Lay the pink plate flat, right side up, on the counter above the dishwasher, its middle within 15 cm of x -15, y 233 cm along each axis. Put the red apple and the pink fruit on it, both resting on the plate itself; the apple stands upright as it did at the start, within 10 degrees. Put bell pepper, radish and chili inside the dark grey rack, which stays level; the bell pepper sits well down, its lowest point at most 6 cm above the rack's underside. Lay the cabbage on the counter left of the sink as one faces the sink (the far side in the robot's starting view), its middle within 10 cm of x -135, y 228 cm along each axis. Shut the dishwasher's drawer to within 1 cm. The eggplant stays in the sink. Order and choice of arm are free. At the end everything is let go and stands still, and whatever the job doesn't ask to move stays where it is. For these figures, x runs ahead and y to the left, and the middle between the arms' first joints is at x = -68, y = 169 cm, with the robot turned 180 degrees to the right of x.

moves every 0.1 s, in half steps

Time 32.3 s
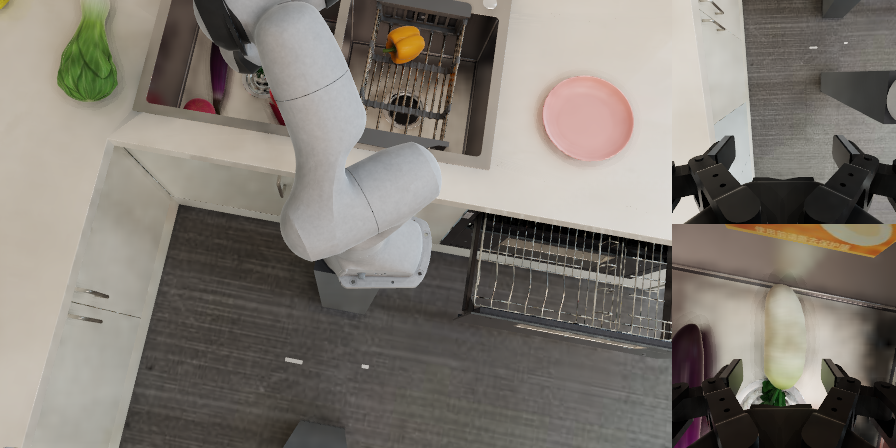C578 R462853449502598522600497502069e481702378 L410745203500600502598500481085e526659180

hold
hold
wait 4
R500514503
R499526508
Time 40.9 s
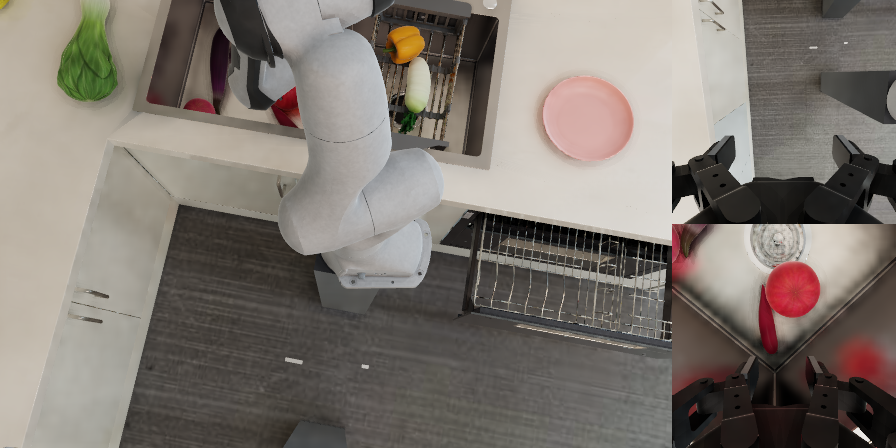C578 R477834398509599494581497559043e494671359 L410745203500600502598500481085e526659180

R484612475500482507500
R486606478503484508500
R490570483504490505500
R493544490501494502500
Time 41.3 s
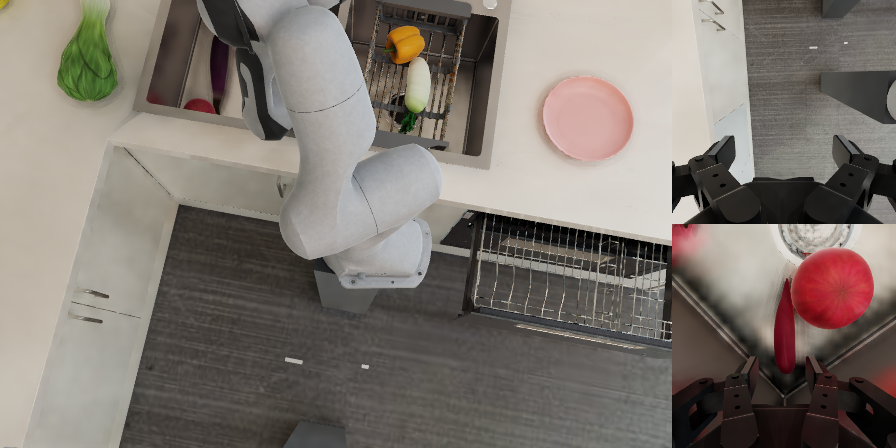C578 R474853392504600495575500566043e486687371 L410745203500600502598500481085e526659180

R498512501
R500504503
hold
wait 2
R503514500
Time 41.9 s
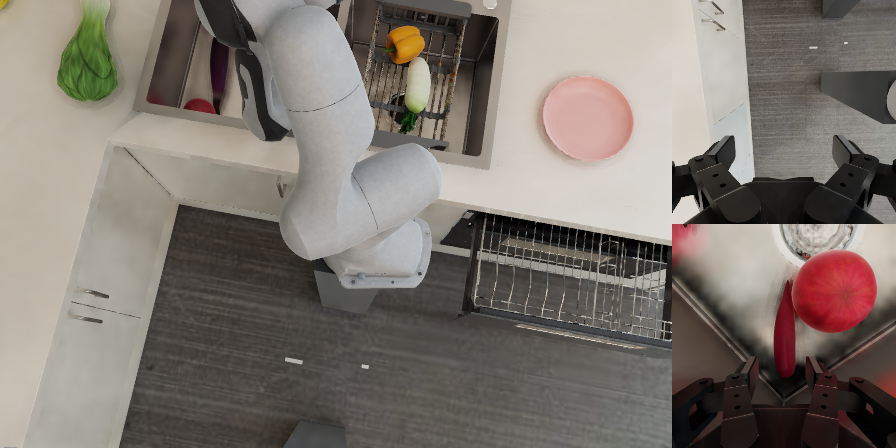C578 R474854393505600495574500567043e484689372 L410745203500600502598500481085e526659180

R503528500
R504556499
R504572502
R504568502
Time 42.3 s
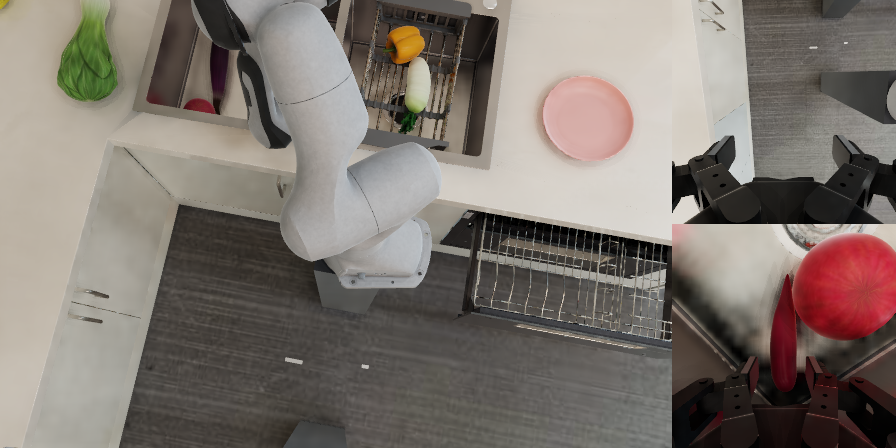C578 R475865392505600495574500567043e481699376 L410745203500600502598500481085e526659180

R502552503
R501532502
R500526500
R500516500500500500483
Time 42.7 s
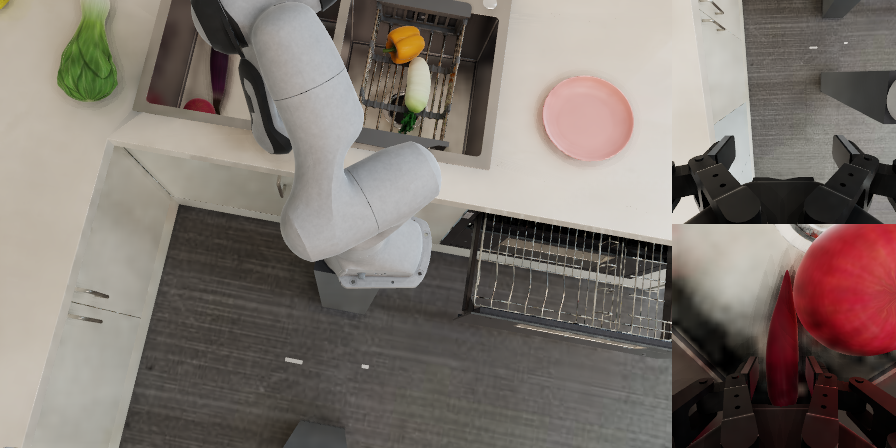C578 R476872392505600495574500567041e479706379 L410745203500600502598500481085e526659180

R498506501500500500483
R500498503500500500481
R500498500500500500491
R500498500500500500472
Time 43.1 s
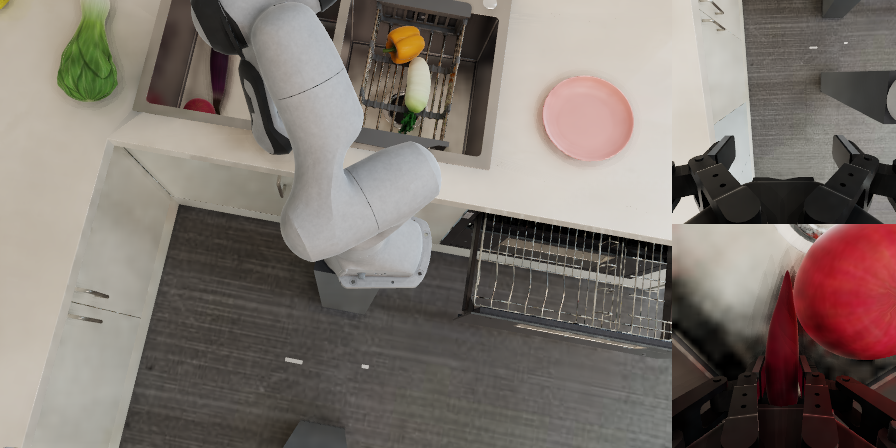C578 R475873393505600495574500567028e479707379 L410745203500600502598500481085e526659180

R500498500500500500472
R498488501500500500472
R496476501
R490452503
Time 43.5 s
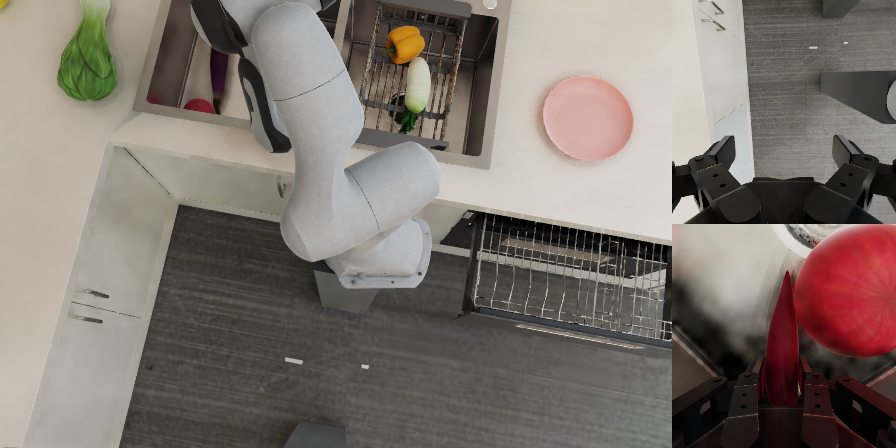C578 R475869393504600496574500567028e480703378 L410745203500600502598500481085e526659180

R484434502
R481420504
R482416503
R488438501
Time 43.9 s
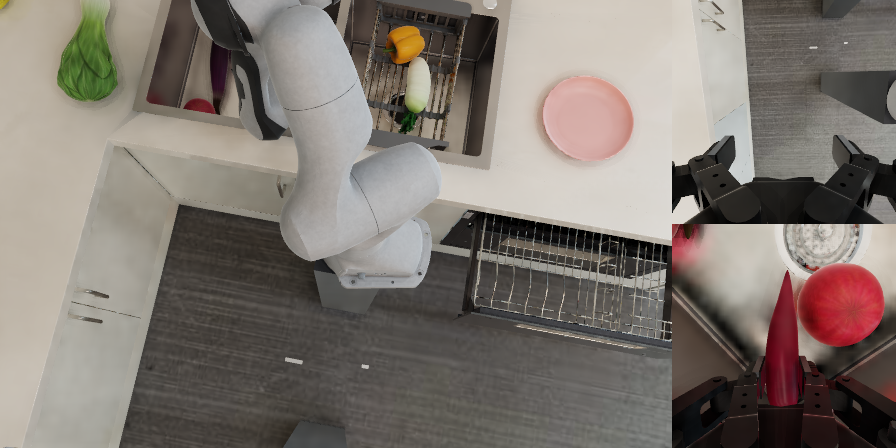C578 R471854395505600496574499567028e483690372 L410745203500600502598500481085e526659180

R494462499
R498490497
hold
hold
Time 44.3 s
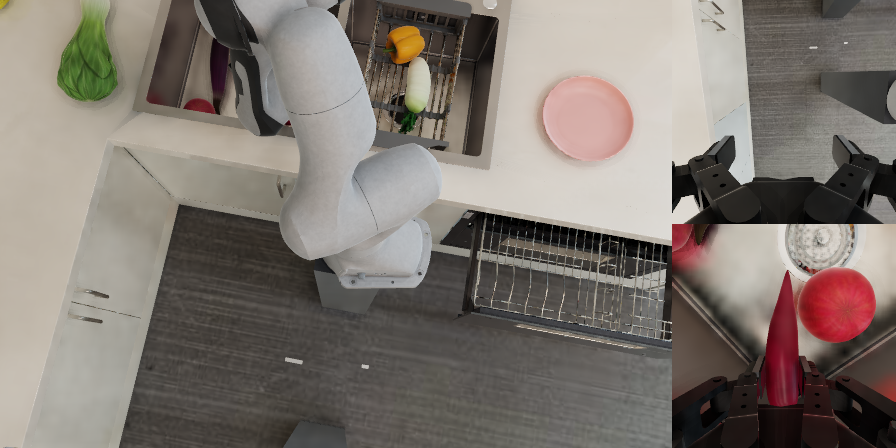C578 R470851395505600496574500567028e485686370 L410745203500600502598500481085e526659180

hold
hold
hold
hold
R504484502498502501490
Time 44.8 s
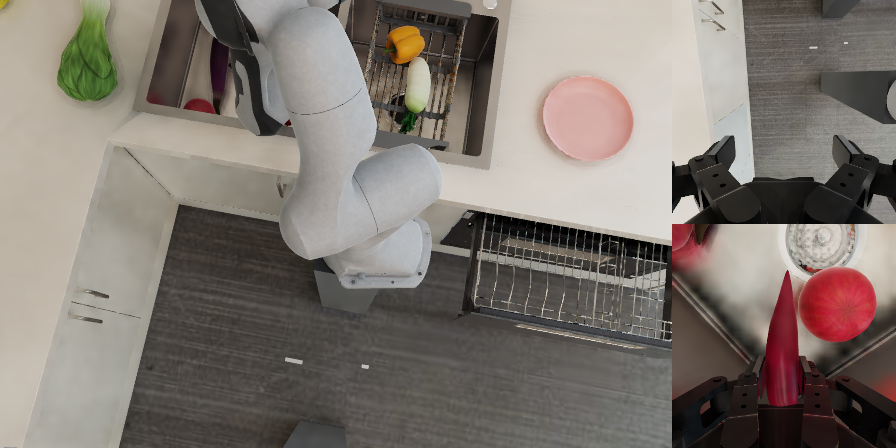C578 R470850394504600495575500567028e487684369 L410745203500600502598500481085e526659180

R508468504
R519428509496504498490
R524402509495506496490
R533380508496508498490
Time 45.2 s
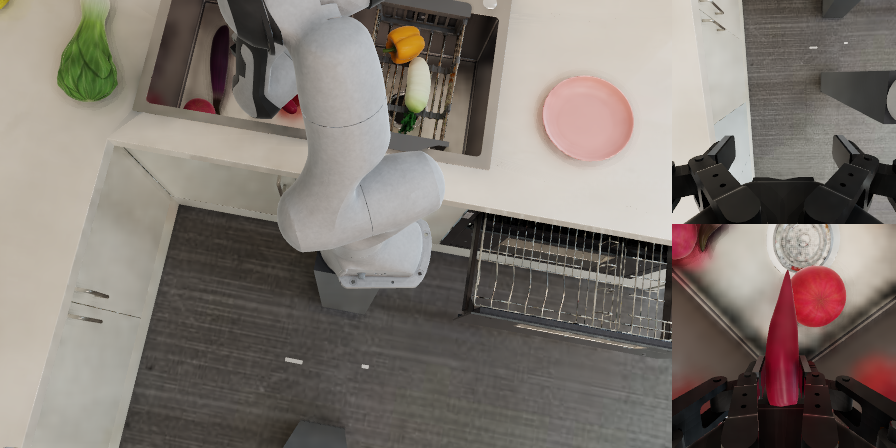C578 R474835397506600493577500564028e497673361 L410745203500600502598500481085e526659180

R545378504497510502490
R575404497497512502490
R596424499498512504490
R615464498501510504490
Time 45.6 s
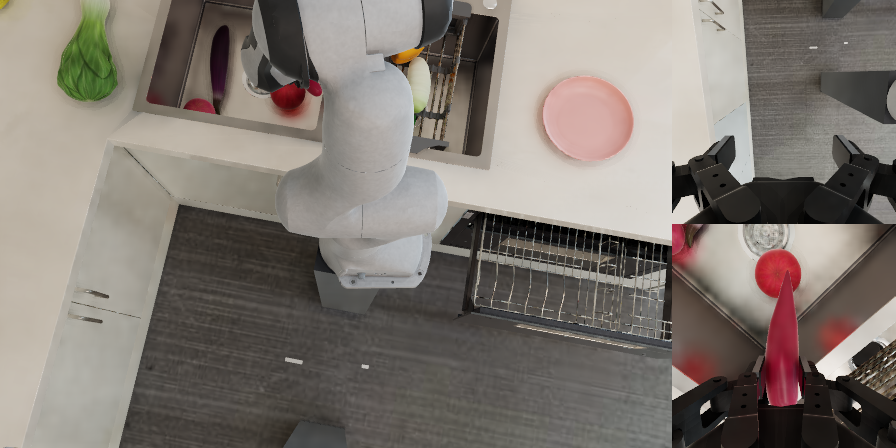C578 R491816398504600492583502556028e510659344 L410745203500600502598500481085e526659180

R622488495502510506490
R625512491505512506490
R626518492506512505490
R617526484511510505490
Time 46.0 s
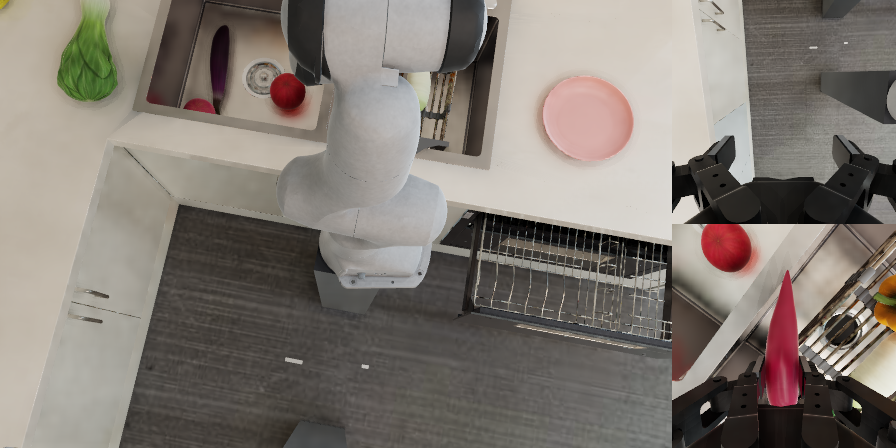C578 R518817396500600495587503549028e518659342 L410745203500600502598500481085e526659180

R608530478514510505490
R575556477512510503490
R545576484510506503490
R509582498
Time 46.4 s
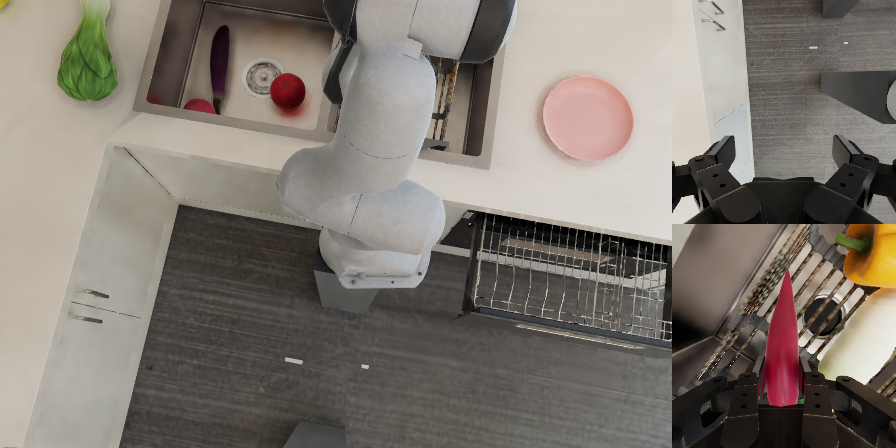C578 R532829392497600502590502544028e528665352 L410745203500600502598500481085e526659180

R504568505
R504540505
R501528504
R503514500
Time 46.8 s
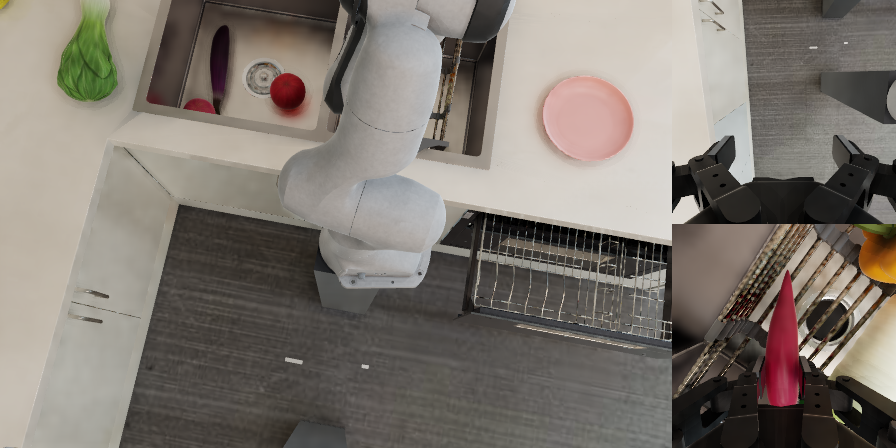C578 R532837392497600502590502544028e530673362 L410745203500600502598500481085e526659180

R503506500
hold
hold
hold
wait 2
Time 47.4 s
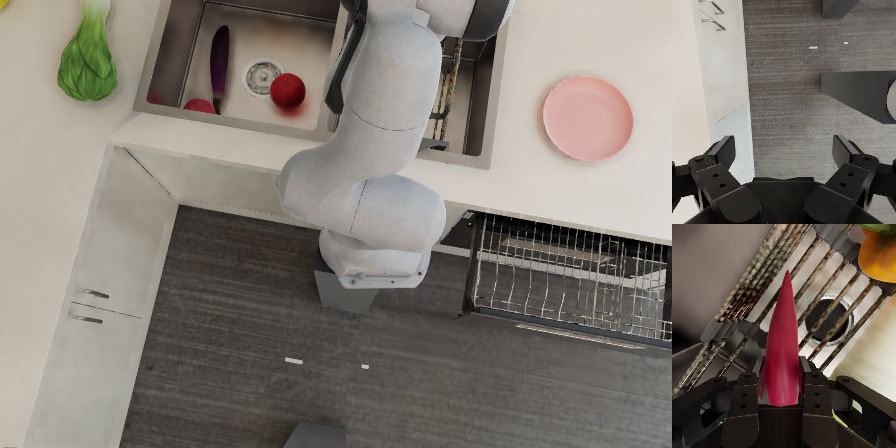C578 R532837392497600503590502544028e530674363 L410745203500600502598500481085e526659180

hold
hold
hold
R500500500500500500514
R500500500500500500512
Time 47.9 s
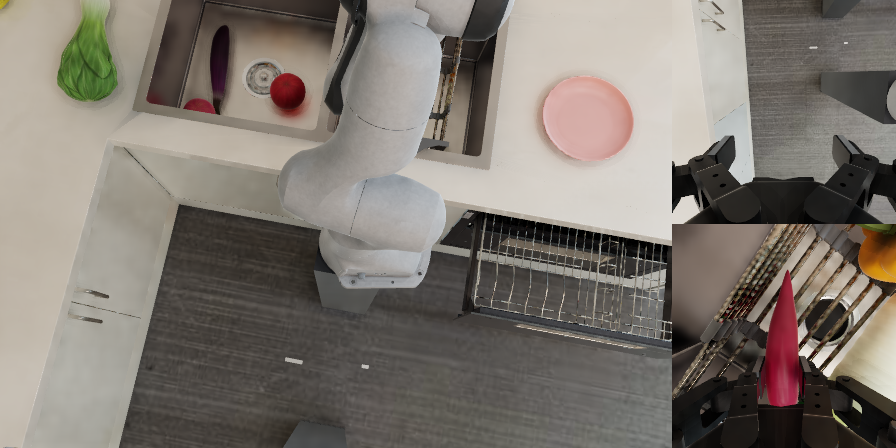C578 R532837392497600503590501544031e530674363 L410745203500600502598500481085e526659180

R500500500500500500512
R500500500500500500505
R502484499
R502468499
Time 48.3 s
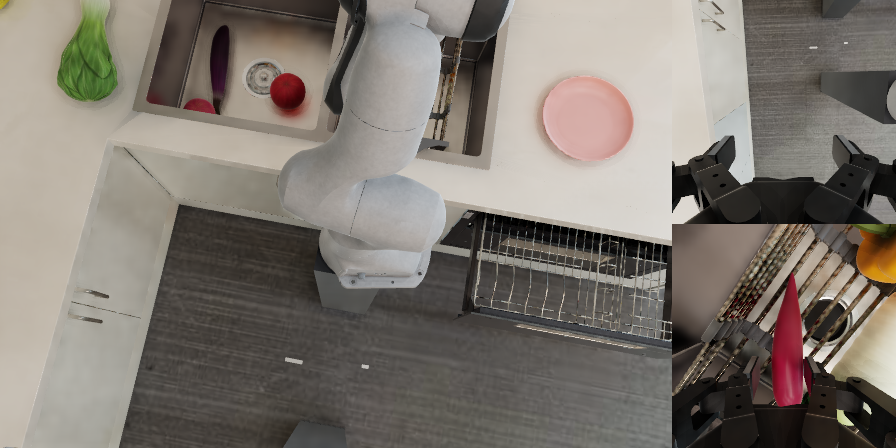C578 R533836392497600503590501544040e530672360 L410745203500600502598500481085e526659180

R499434498
R494412499498502501500
R460422507494512502500
R431446514491520504500
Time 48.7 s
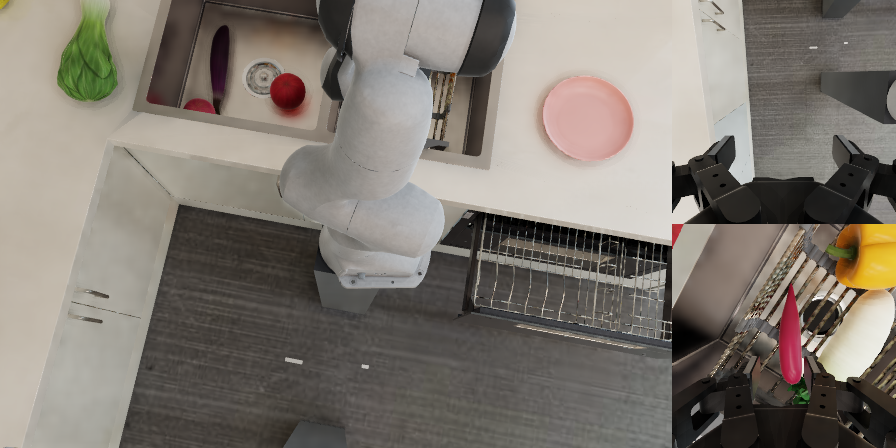C578 R528821393497600501592502538040e525660345 L410745203500600502598500481085e526659180

R386476527489528508513
R376484531488534511513
R373488526489534513520
R371492520491534514511
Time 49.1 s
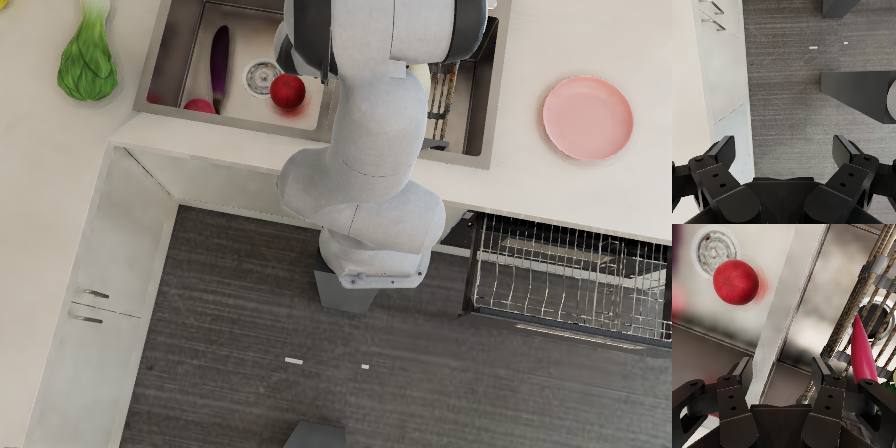C578 R502817399489599496598512514057e517659344 L410745203500600502598500481085e526659180

R372502512493534518521
R369510511494534519513
R371522510496534518521
R373532509495534516514
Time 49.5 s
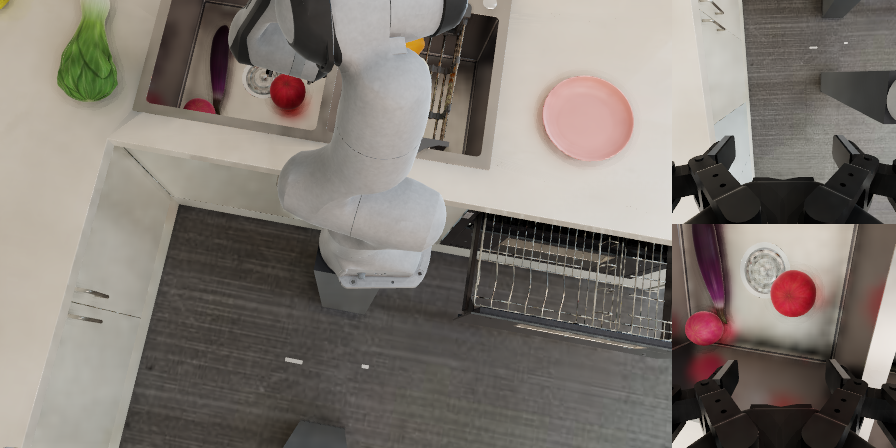C578 R475820400475597496596524488080e513664353 L410745203500600502598500481085e526659180

R376544504494532512509
R381550503494532509500
R384560501494532502500
R387566498495532496500
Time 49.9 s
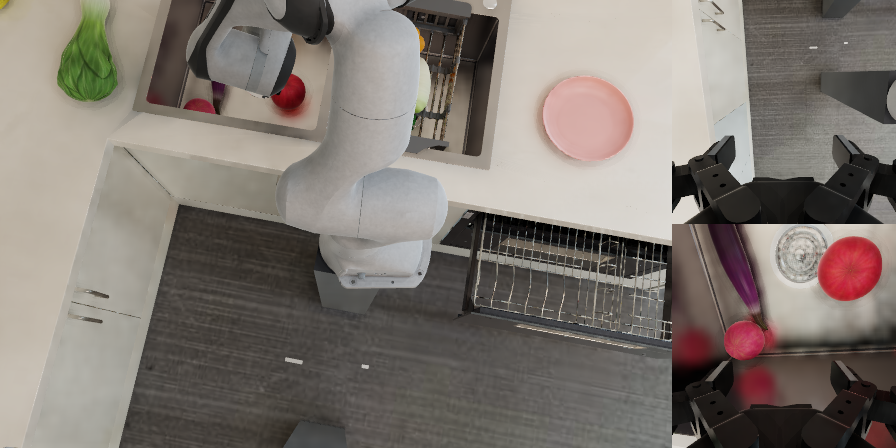C578 R451831399471596497589527464085e504676367 L410745203500600502598500481085e526659180

R393574499495530489500
R394578498495528486500
R408576500496524491500
R420570502496522495500
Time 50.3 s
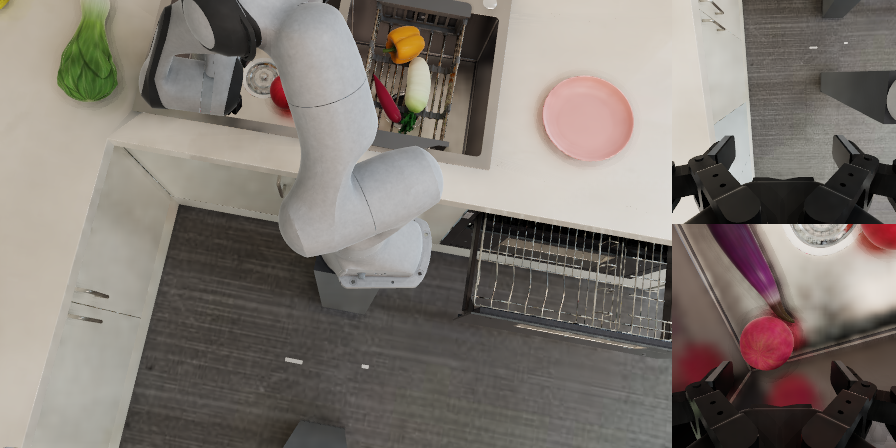C578 R430846397477597499582519446085e479689369 L410745203500600502598500481085e526659180

R453550507499516498500
R472532508500508500500
R484510502
R497502502
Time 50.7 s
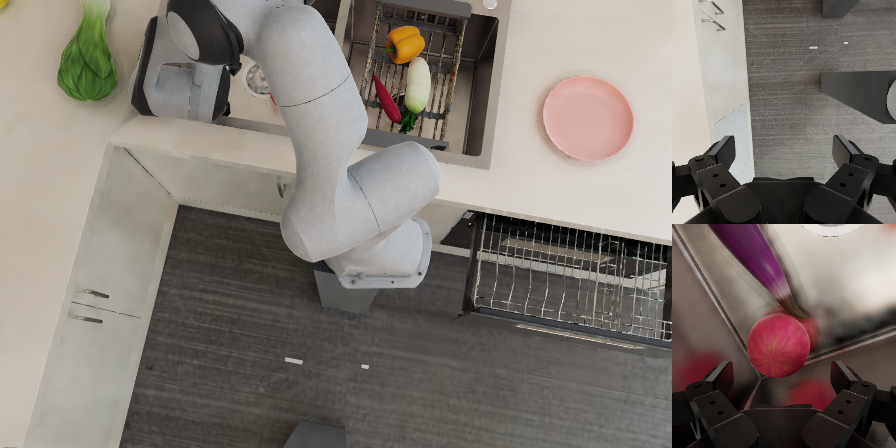C578 R425852398478598500579518441085e473696370 L410745203500600502598500481085e526659180

hold
hold
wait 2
R492514503498502501500
R488530504498506501500
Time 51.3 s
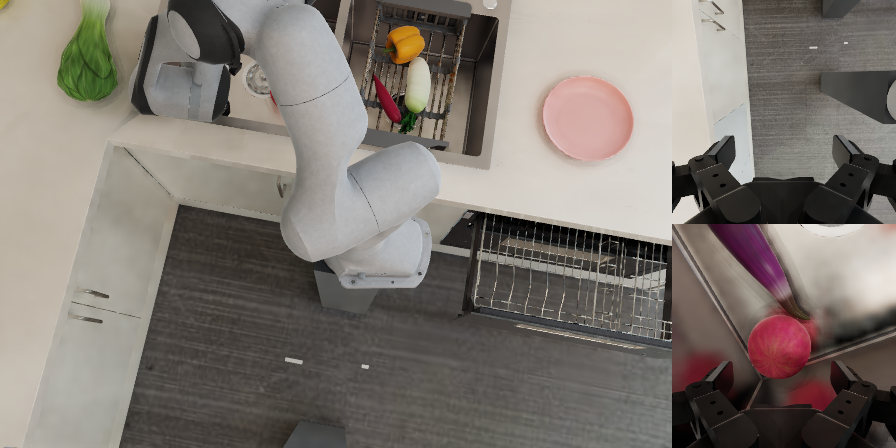C578 R424854398477597500578518440085e473698371 L410745203500600502598500481085e526659180

R481562504500508503500
R476578505501508502500
R481568504
R485544506
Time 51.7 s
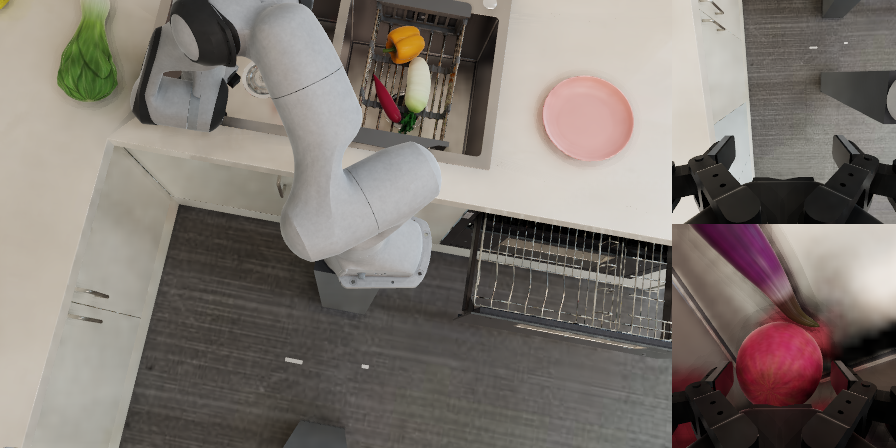C578 R421867399477597501576519437085e470711375 L410745203500600502598500481085e526659180

R491524504
R494522502
R498516501500500500492
R497506502500500500492
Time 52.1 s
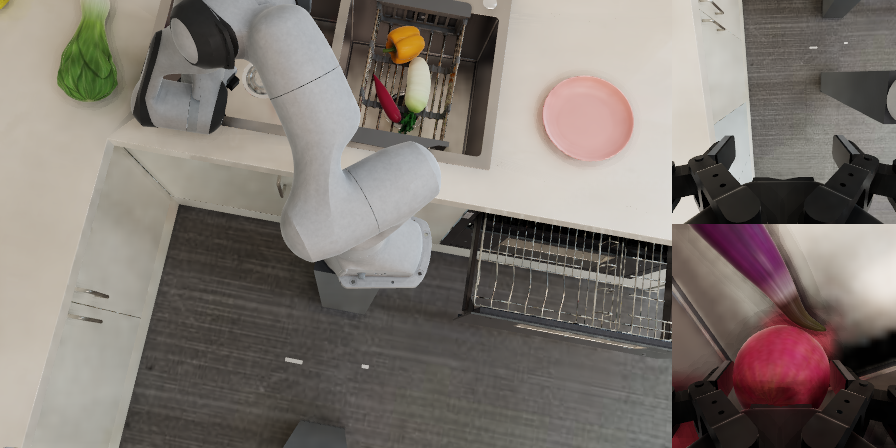C578 R419870399476597501576519437080e470714376 L410745203500600502598500481085e526659180

R498500501500500500489
R500502500500500500494
R500502500500500500460
R500502500500500500460
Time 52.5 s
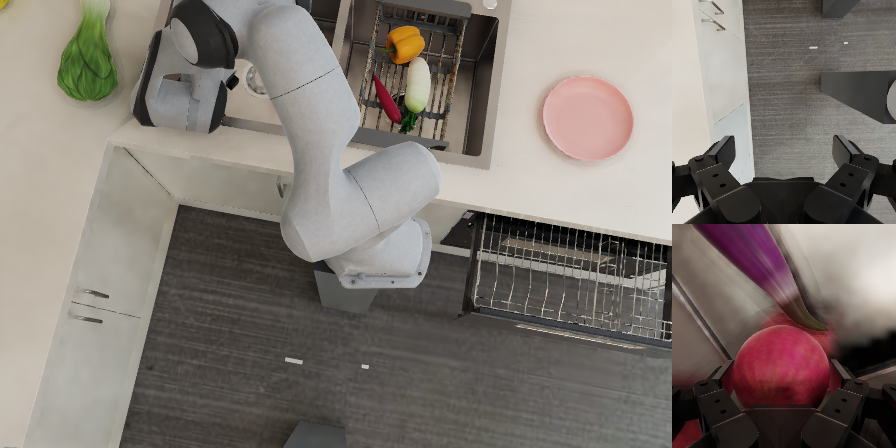C578 R419870399476597501576519437077e470714376 L410745203500600502598500481085e526659180

R501490502500500500460
R504478502
R509452506
R512434506
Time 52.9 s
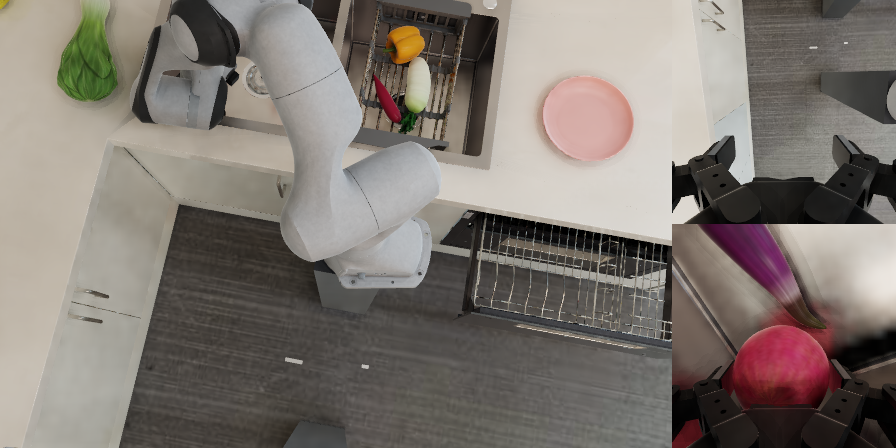C578 R420864400476597501576519437077e471708375 L410745203500600502598500481085e526659180

R515420507
R516416505
R512438503
R508462501
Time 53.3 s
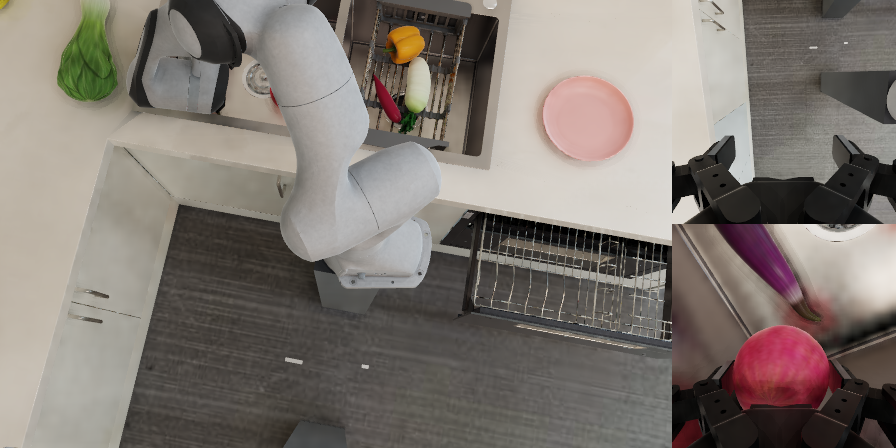C578 R423849402476597501576519437077e474694370 L410745203500600502598500481085e526659180

R503490498
hold
hold
hold
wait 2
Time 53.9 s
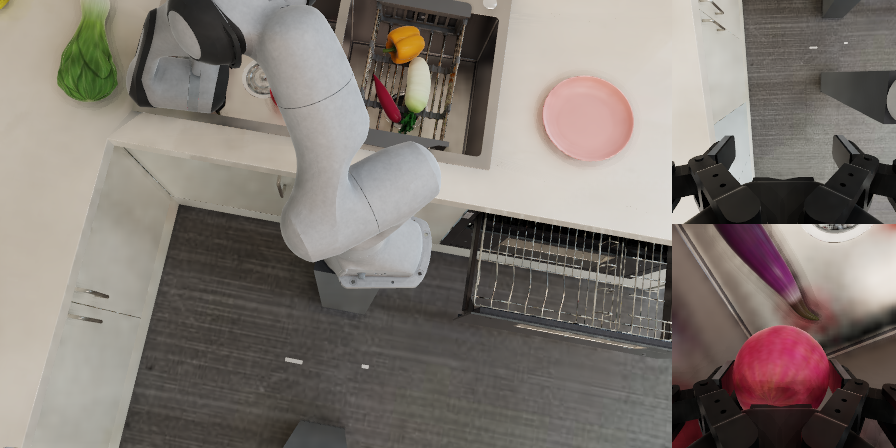C578 R423848401476597501576519437077e474693369 L410745203500600502598500481085e526659180

hold
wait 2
R514488502
R527476503499502498490
R564448506496506498490
